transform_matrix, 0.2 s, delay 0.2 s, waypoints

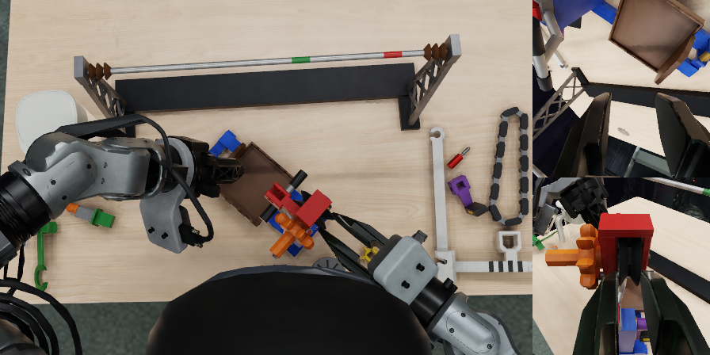R 172 -50 200, 63 74 -25, 76 -65 -2, 14. L 251 70 127, 19 -53 -83, 32 83 -46, 31. Camera 109 20 821, 18 0 -98, 2 -100 0
right matrix: 0.179 0.757 0.628 0.172 0.181 -0.653 0.735 -0.050 0.967 -0.018 -0.254 0.200; gripper: 0.014
left matrix: -0.928 0.319 0.191 0.251 0.176 0.830 -0.529 0.070 -0.328 -0.458 -0.827 0.127; gripper: 0.031

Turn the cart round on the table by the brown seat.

right matrix: 0.178 0.755 0.631 0.172 0.181 -0.655 0.733 -0.049 0.967 -0.016 -0.253 0.200; gripper: 0.000
left matrix: -0.836 0.519 0.177 0.262 0.444 0.830 -0.338 0.076 -0.322 -0.204 -0.924 0.102; gripper: 0.032
